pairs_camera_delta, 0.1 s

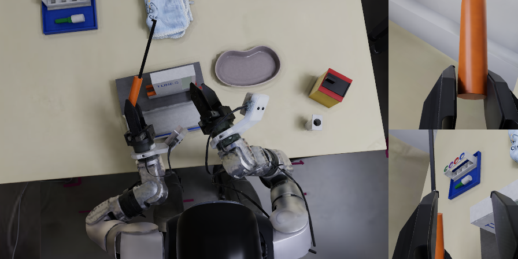R 7 -80 688, -45 -85 27, 58 -5 81, 34. L -141 -59 762, -28 -93 -25, 14 -30 94, 18. Camera 921, 0 -15 -99

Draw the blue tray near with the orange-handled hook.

R: position x=+2 y=-1 z=+5 rotation rx=-1.4 ry=+0.8 rz=+0.5 grip=+1 | L: position x=-35 y=+12 z=+2 rotation rx=-2.6 ry=+4.9 rz=-3.9 grip=-13
